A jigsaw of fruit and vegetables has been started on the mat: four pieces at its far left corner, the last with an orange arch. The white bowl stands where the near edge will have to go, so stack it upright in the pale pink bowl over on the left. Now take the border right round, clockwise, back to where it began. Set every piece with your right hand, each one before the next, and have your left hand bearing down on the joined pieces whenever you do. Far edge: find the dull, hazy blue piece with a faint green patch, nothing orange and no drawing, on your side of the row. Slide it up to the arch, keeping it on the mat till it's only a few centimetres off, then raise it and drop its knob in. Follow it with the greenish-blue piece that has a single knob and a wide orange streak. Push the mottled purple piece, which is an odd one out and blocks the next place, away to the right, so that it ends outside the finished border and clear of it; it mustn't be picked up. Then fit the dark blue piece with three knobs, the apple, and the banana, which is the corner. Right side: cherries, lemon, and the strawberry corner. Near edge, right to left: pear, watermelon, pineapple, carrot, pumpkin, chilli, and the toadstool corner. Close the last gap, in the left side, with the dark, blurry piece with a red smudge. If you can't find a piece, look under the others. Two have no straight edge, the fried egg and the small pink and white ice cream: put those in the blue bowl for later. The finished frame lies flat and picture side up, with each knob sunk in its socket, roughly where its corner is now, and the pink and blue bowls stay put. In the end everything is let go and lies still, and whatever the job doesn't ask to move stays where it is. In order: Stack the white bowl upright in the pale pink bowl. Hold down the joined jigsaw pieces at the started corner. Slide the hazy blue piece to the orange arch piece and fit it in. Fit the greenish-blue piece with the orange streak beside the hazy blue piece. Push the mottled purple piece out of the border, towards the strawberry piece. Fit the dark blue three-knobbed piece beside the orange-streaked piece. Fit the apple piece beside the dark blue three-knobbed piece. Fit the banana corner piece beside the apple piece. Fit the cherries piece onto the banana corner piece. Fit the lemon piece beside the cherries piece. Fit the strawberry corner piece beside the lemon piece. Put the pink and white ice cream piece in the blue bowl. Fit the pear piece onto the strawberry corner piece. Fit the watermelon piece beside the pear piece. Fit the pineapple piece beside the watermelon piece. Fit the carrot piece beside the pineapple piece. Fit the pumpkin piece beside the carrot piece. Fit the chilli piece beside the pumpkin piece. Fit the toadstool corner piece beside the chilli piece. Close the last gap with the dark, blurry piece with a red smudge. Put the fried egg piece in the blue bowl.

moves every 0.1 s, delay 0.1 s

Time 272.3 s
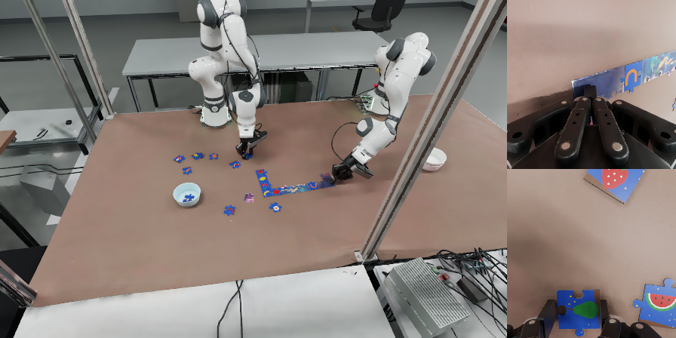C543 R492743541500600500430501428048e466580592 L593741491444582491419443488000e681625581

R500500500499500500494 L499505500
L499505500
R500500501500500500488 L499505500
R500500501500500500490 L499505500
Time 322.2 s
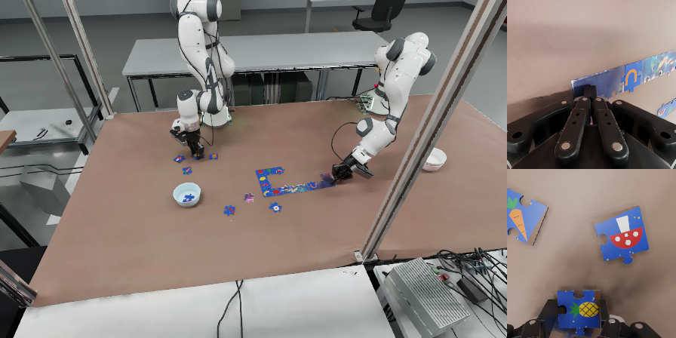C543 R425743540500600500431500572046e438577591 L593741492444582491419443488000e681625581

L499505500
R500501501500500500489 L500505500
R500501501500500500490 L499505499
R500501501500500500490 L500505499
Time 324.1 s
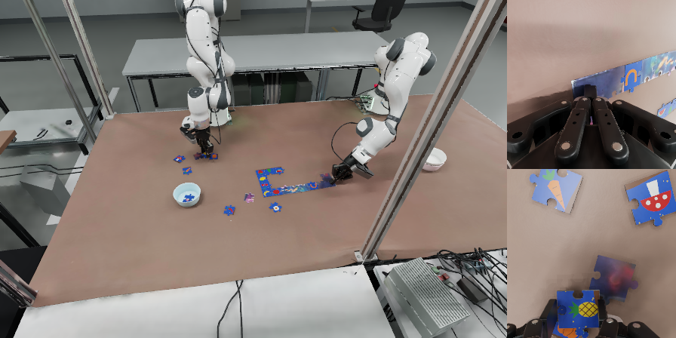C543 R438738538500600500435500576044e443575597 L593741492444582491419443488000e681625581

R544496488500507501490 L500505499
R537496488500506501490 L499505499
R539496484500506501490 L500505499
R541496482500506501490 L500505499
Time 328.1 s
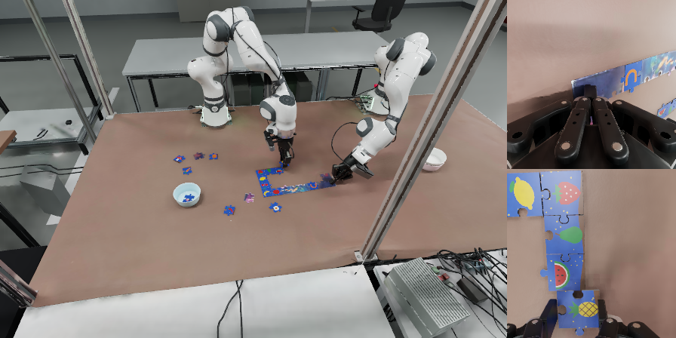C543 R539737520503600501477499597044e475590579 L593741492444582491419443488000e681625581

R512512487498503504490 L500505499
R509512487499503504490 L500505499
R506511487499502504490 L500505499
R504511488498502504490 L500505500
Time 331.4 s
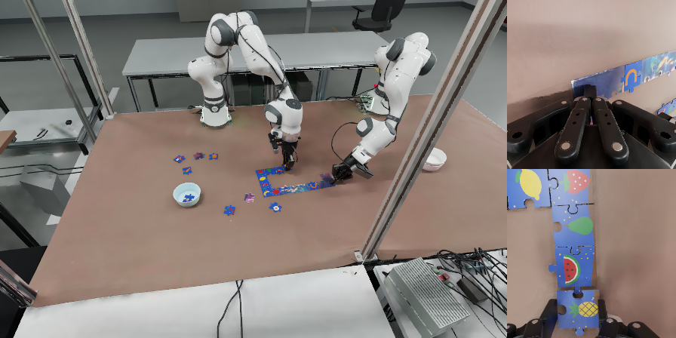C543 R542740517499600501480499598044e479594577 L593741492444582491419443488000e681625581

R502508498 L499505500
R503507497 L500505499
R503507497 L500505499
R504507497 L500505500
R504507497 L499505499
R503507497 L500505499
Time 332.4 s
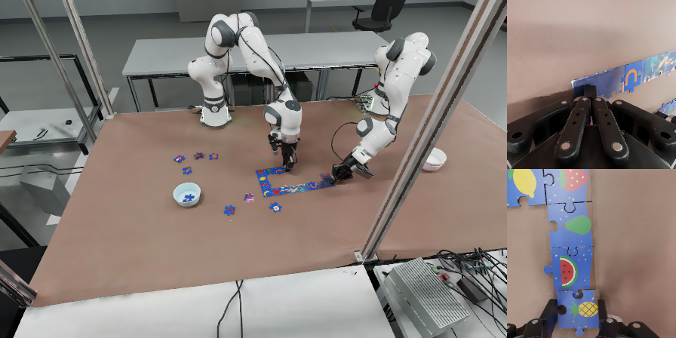C543 R542742517499600501480499598044e480595576 L593741492444582491419443488000e681625581

R502499497 L500505500
R502499497 L500505500
R501499498 L500505500
L500505499
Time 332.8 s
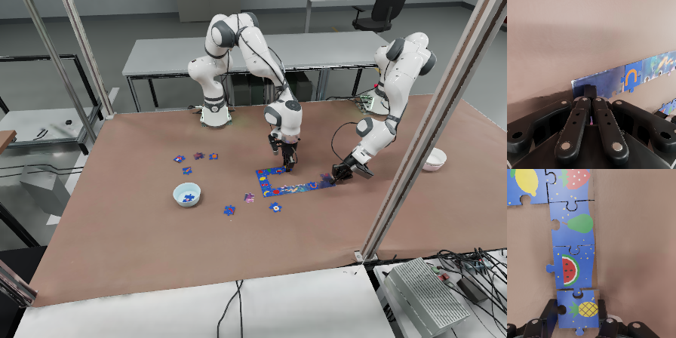C543 R542742517500600500480500598044e480595576 L593741492444582491419443488000e681625581

L500505499
L500505499
L500505500
L499505500
L500505500
L500505499
L500505499
L499505500
L499505500
L500505499
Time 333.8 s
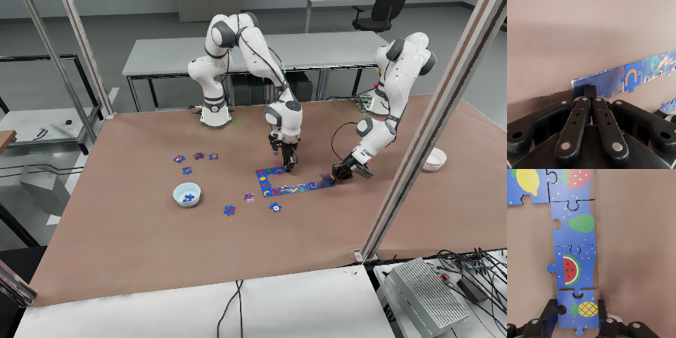C543 R542742517500600500480500598044e480595576 L593741492444582491419443488000e681625581

L500505499
L500505499
L500505499
L500505500
L499505500
L500505500
R500500500500500500514 L500505499
R500500500500500500509 L500505500
R500500500500500500509 L500505500
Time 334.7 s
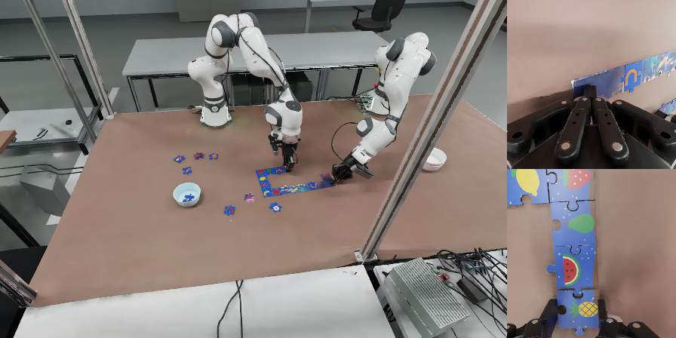C543 R542742517499600500480499598049e480595576 L593741492444582491419443488000e681625581

L500505500
L500505499
L500505499
L500505500
L500505500
L499505500
L499505499
R490492499 L500505499
R480484499500499500500 L500505499
R466482499 L500505499
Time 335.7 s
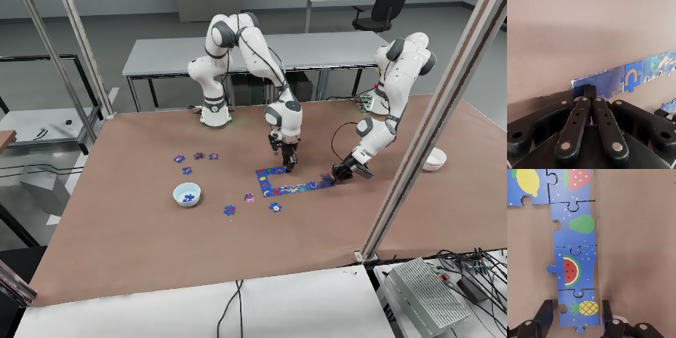C543 R542742516499600500480499598053e480595576 L593741492444582491419443488000e681625581

R454481502 L499505500
R447483506500497500500 L499505500
R444487509500497499500 L500505499
R445490510499496499500 L500505499
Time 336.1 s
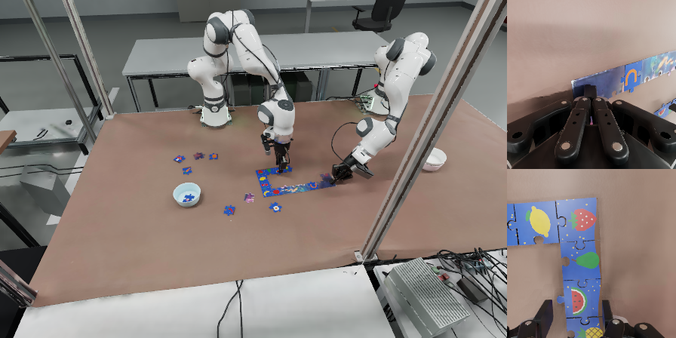C543 R531739513498600501481499598053e475591577 L593741492444582491419443488000e681625581

R447492510499497498500 L500505499
R448494509499497497505 L500505499
R449494508499497497500 L500505499
R449494508498497497500 L500505499
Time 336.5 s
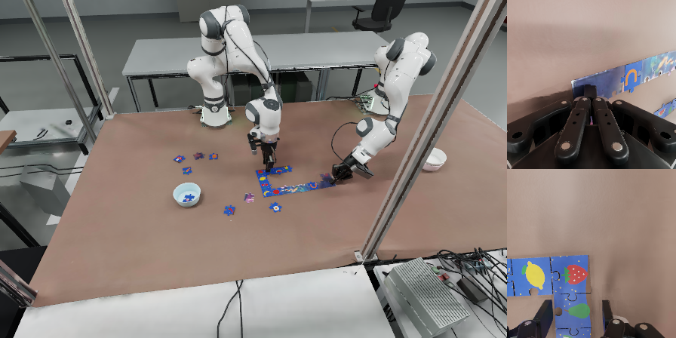C543 R515738513497600501478498598055e468587579 L593741492444582491419443488000e681625581

R450493508498498497500 L500505500
R451493508498498497500 L499505500
R451492509499498497500 L500505499
R451492508499498497500 L500505499
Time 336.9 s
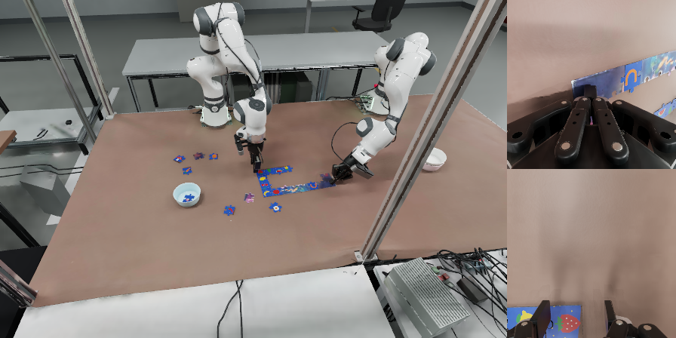C543 R501738513497600501477498597058e463585580 L593741492444582491419443488000e681625581

R451493507498498497500 L499505500
R452493507498499497500 L500505499
R452493507498499497500 L500505499
R452493507498499497500 L500505499
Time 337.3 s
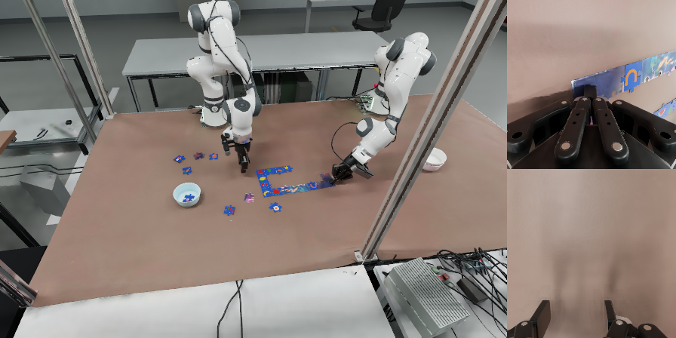C543 R486738512497600502475498597058e458583581 L593741492444582491419443488000e681625581

R452493507498498497500 L500505499
R452493507498498497506 L500505499
R453493507497498497506 L500505500
R453493506497499497505 L500505500
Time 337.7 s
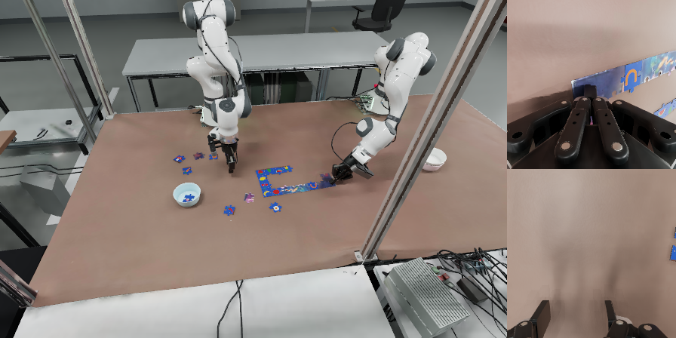C543 R469738512497600502474497597061e452582582 L593741492444582491419443488000e681625581

R453493506497499497500 L500505499
R453493506497498497500 L500505499
R453493506497498498500 L500505499
R454493506497498498500 L500505499
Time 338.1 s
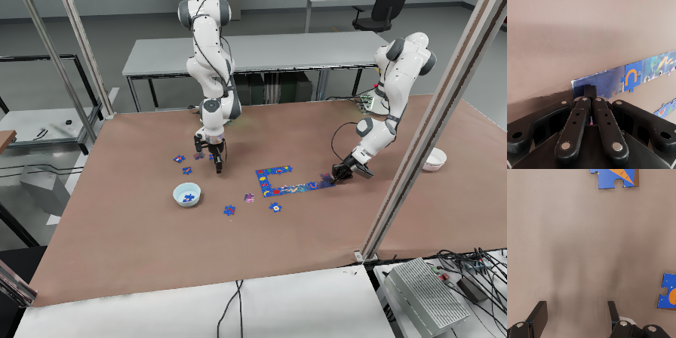C543 R456738512498600503473497596063e448581582 L593741492444582491419443488000e681625581

R454493506497499498500 L500505500
R455493505497499498500 L500505499
R454495505497499498500 L500505499
R456496504497498498500 L500505500
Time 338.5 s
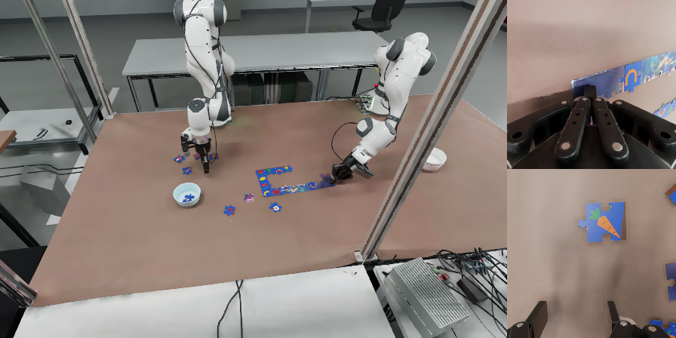C543 R439738512498600503472497596063e443581582 L593741492444582491419443488000e681625581

R460498503497498498500 L500505500
R473498502497499499500 L500505499
R478500501497499499505 L500505500
R482502499497499499505 L500505500
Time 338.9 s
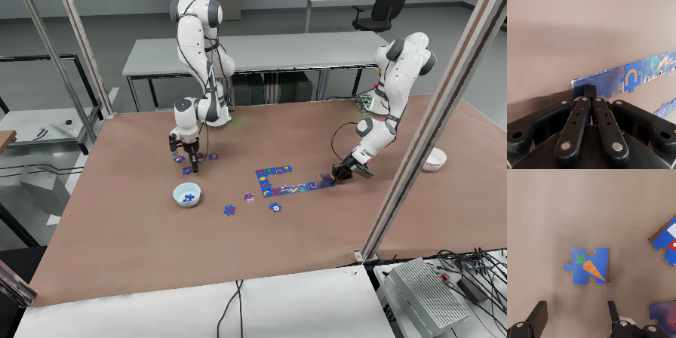C543 R427738513499600503471497596063e439581582 L593741492444582491419443488000e681625581

R483504498497499499505 L499505500
R483505498497499499500 L500505499
R485506497 L500505499
R490506497 L500505499
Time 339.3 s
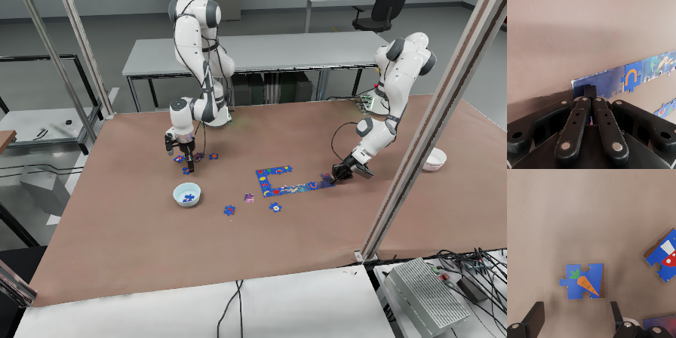C543 R422738513499600502470498596068e438581582 L593741492444582491419443488000e681625581

R491506496 L500505499
R491506495 L500505500
R490506495 L500505499
R489506496 L499505500
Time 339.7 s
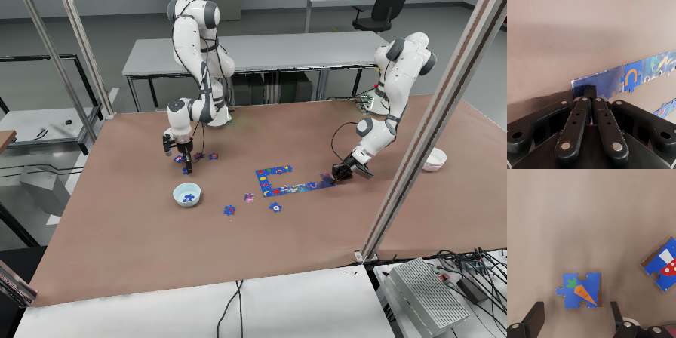C543 R420739513499600502470498595068e437581581 L593741492444582491419443488000e681625581

R490505496 L500505499
R493504496 L500505499
R495503496 L500505500
R497503496 L500505499
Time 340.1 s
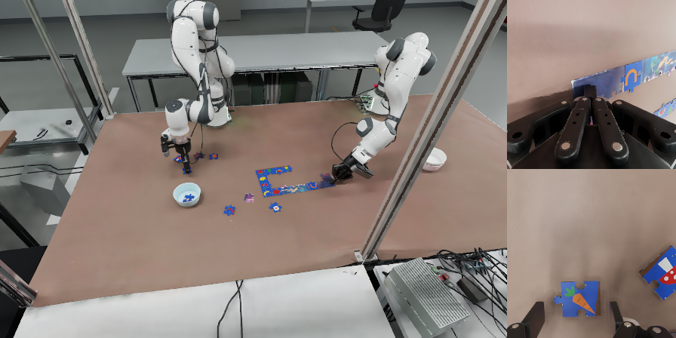C543 R417740513499600502470498595068e436582580 L593741492444582491419443488000e681625581

R497503496 L500505499
R498503497 L500505499
R498503497 L500505499
R498503498 L500505500
R498502499 L500505500
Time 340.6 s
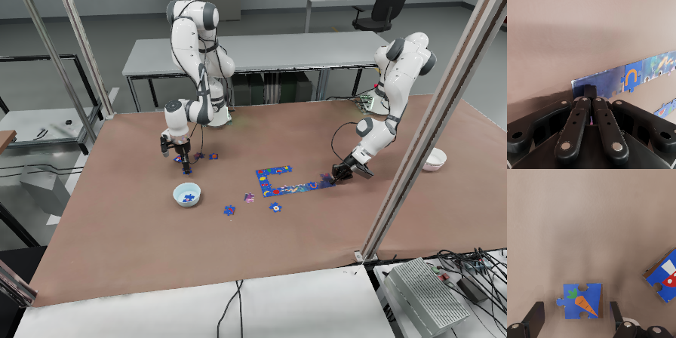C543 R417740512499600501470499595068e436582580 L593741492444582491419443488000e681625581

L500505499
L500505499
L500505499
L500505499
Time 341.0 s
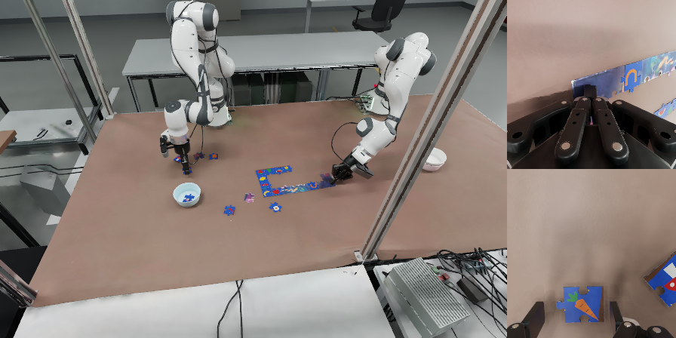C543 R417741512500600500470500595068e436583579 L593741492444582491419443488000e681625581

R501501501 L500505500
R501502501 L500505499
R501504501 L500505500
R501506501 L500505499
R501508501 L500505499
R501508501 L500505500
R501507500 L500505499
R501506500 L500505499
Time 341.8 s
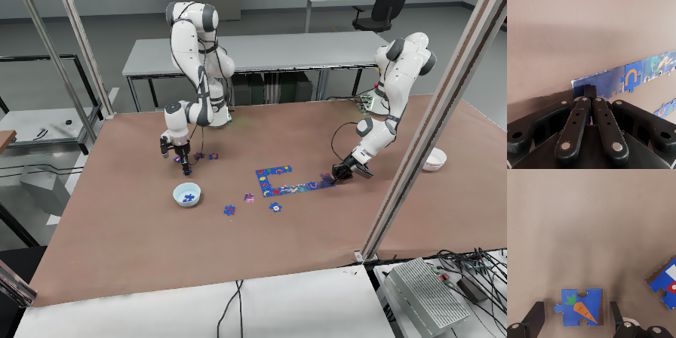C543 R416742512499600500470500595068e435583578 L593741492444582491419443488000e681625581

R502504499 L500505500
R502503499 L500505499
R502502498 L500505500
R502501498 L500505499
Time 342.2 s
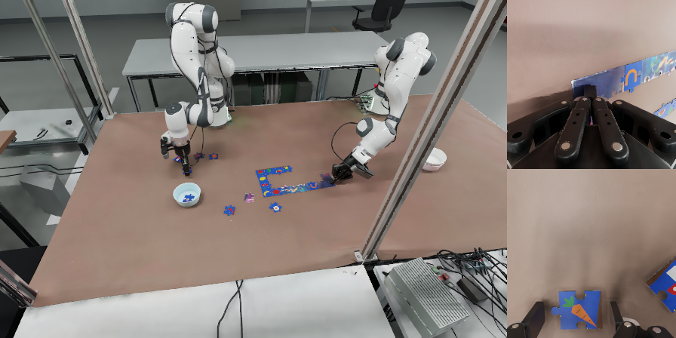C543 R416743513499600500470500595068e435584577 L593741492444582491419443488000e681625581

R502501498 L500505500
R502501498 L500505499
R502501498 L500505500
R502501499 L500505499
R502501499 L500505499
L500505499
L500505500
L500505500
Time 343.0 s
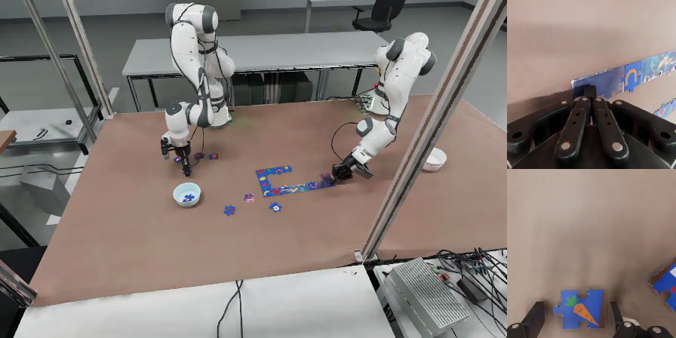C543 R417744512499600500470500595068e435584577 L593741492444582491419443488000e681625581

L500505500
R500500500500500500494 L500505499
R500500500500500500494 L500505499
R500500500500500500489 L500505499
R500500500500500500494 L499505500
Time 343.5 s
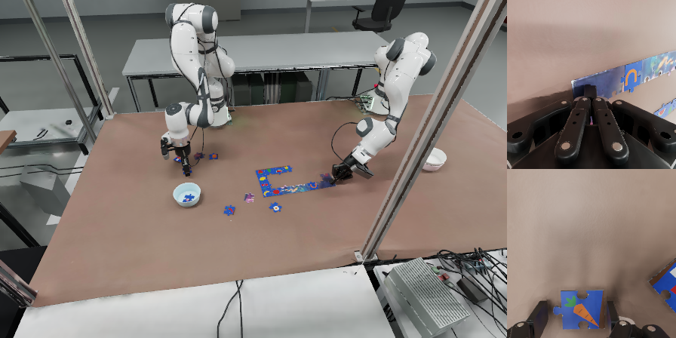C543 R417744512500600500470500595062e435584577 L593741492444582491419443488000e681625581

R500500500500500500489 L500505499
R500500500500500500494 L500505499
R500500500500500500460 L500505500
R500500500500500500460 L500505500
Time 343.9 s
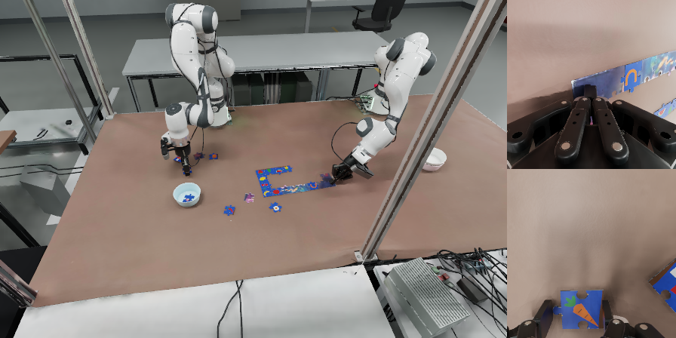C543 R417744512500600500470500595053e435584577 L593741492444582491419443488000e681625581

R500500500500500500460 L500505499
R500500500500500500460 L500505499
L500505499
L500505499
L500505499
L500505500
L499505500
L500505500
R506490501 L500505499
R512479501 L500505500
R526477502 L500505499
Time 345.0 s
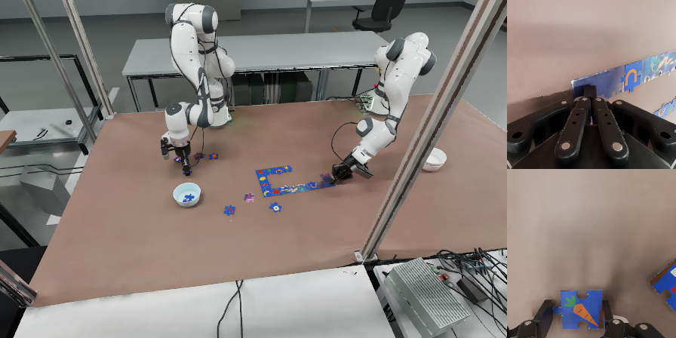C543 R417744512500600500470500595053e435584577 L593741492444582491419443488000e681625581

R539475504 L500505500
R550476507501502500490 L500505500
R555481512502503500490 L500505500
R555486515502503501490 L500505500
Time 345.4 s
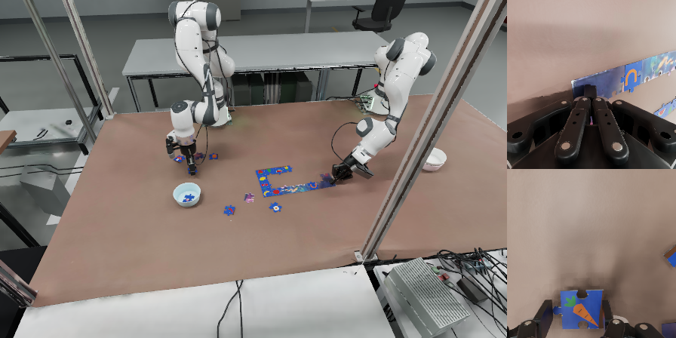C543 R424740509500600498469502595053e438583579 L593741492444582491419443488000e681625581

R552489517502503501490 L500505500
R535491516 L500505499
R533491515 L500505499
R535491515 L500505499
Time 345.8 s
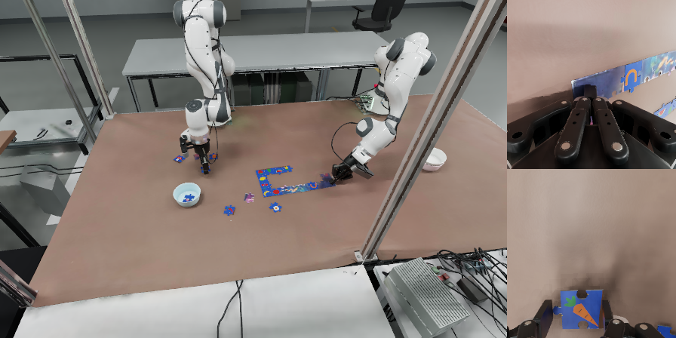C543 R442739510501600499471501596053e444581581 L593741492444582491419443488000e681625581

R542490514 L500505500
R533490514 L500505499
R535490514501502502490 L500505499
R535490514501502502490 L500505499
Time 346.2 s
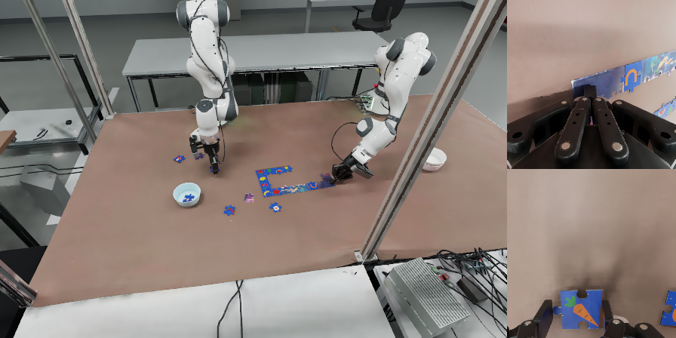C543 R453739510502600500471501596053e447581581 L593741492444582491419443488000e681625581

R541491514500502502490 L500505500
R531491513 L500505499
R533491512500502502490 L500505500
R534490510500502503490 L500505499
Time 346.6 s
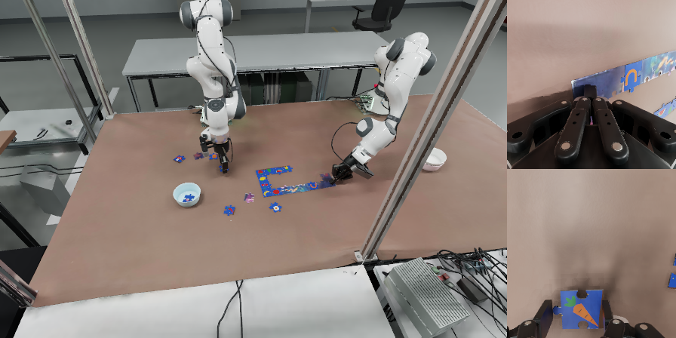C543 R465739512502600500472501596053e451581582 L593741492444582491419443488000e681625581

R540490509500502503490 L500505499
R531490507 L500505499
R534491506 L500505499
R535492505501502502490 L500505499
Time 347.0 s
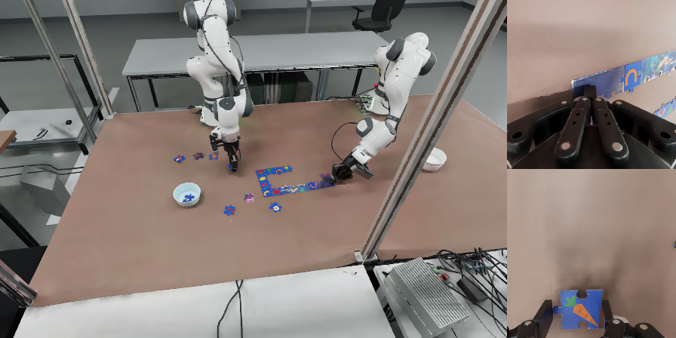C543 R476738514502600499473501596053e454581582 L593741492444582491419443488000e681625581

R540493505501502502490 L500505499
R531495505501502503490 L500505499
R532497505501502503490 L500505500
R535499505501502503490 L500505500
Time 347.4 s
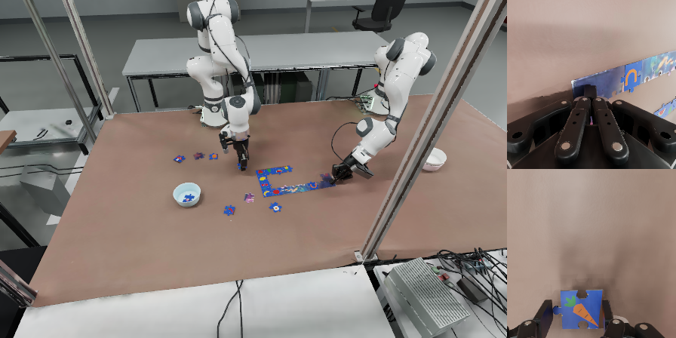C543 R486737514502600499474502597053e457581583 L593741492444582491419443488000e681625581

R541500504501502503490 L500505499
R531501504501502503490 L500505499
R533501503502502503490 L500505500
R534501503502502503490 L500505499
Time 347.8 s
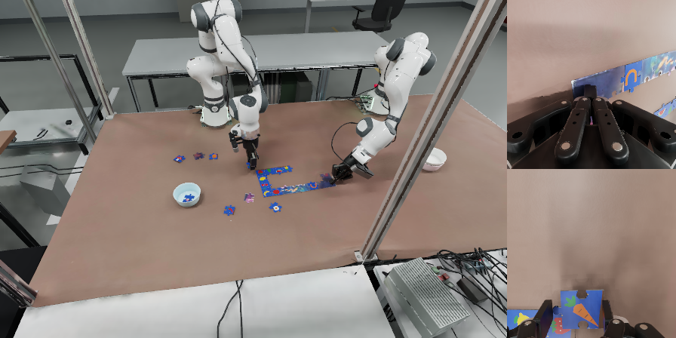C543 R499736515503600499475502597053e461582583 L593741492444582491419443488000e681625581

R540501502501502504490 L500505499
R531501502501501504490 L500505499
R533502503501501504490 L500505500
R535502503501502504490 L500505499
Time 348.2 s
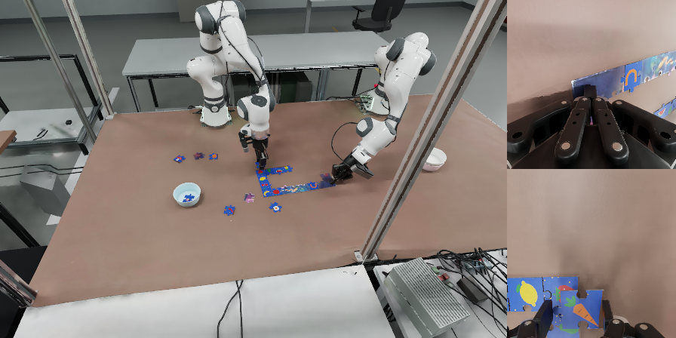C543 R510736516503600499476501597053e465584582 L593741492444582491419443488000e681625581

R540501502500502504490 L500505499
R530501502500502504490 L500505500
R532501502500502504490 L500505499
R533501501500502504490 L500505499
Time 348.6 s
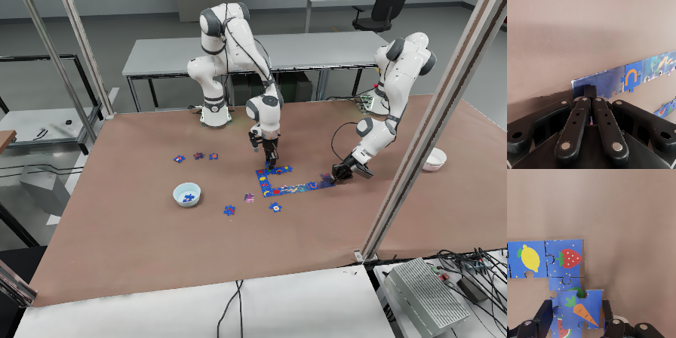C543 R522736517503600500477501597053e470586581 L593741492444582491419443488000e681625581

R539500501500502504490 L500505500
R530501501500502504490 L500505499
R532502501500502504490 L500505499
R533504500500502504490 L500505500
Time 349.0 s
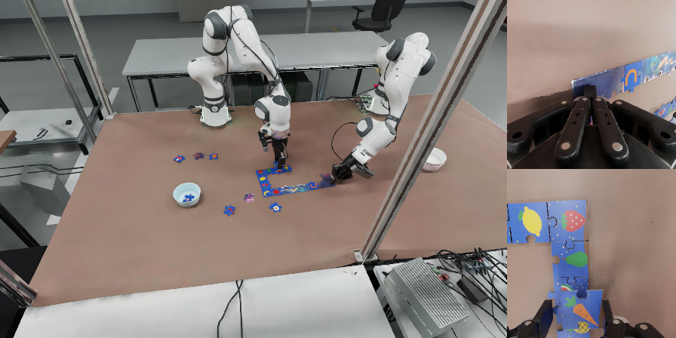C543 R533736517503600500478501598053e474589580 L593741492444582491419443488000e681625581

R535504500500502504490 L500505500
R527504499500501504490 L500505499
R524506499499501504490 L500505499
R519506499499501504490 L500505500
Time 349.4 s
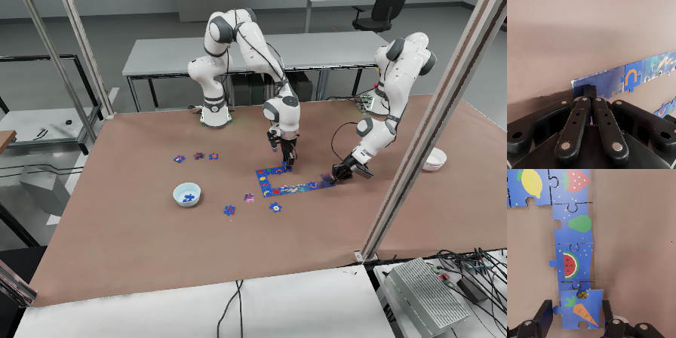C543 R542737518503600501479500598053e478591579 L593741492444582491419443488000e681625581

R516506499499502505490 L500505499
R514505500499502505490 L500505500
R512504499499502505490 L500505500
R507502499499501504490 L500505499
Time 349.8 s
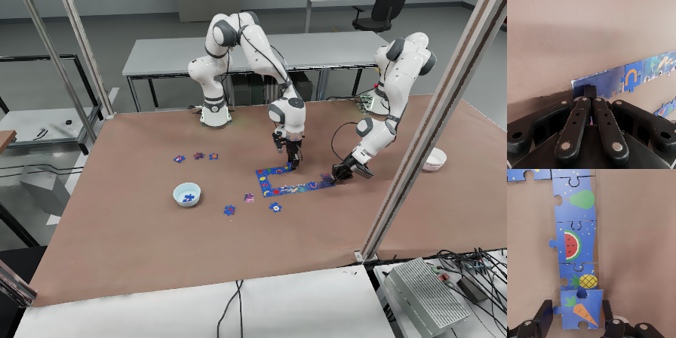C543 R549739518503600501479500598053e481595578 L593741492444582491419443488000e681625581

R505502499499501504490 L500505500
R504502499499501505490 L500505499
R505502500499501505490 L500505499
R507502500498501505490 L500505499
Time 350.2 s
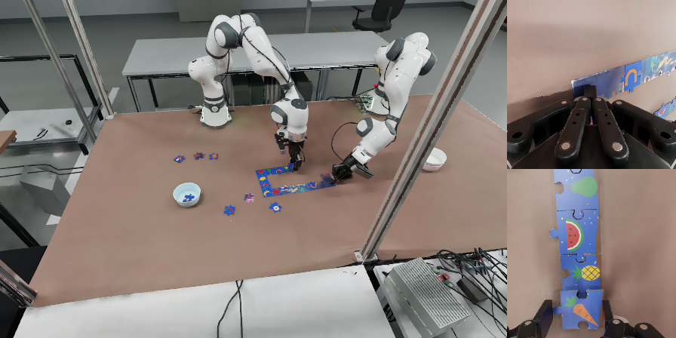C543 R552740518503600501479499598053e483596577 L593741492444582491419443488000e681625581

R506502500498501504490 L500505499
R502501500498501504490 L500505499
R499501499498501504490 L500505499
R497500498498501505490 L500505499
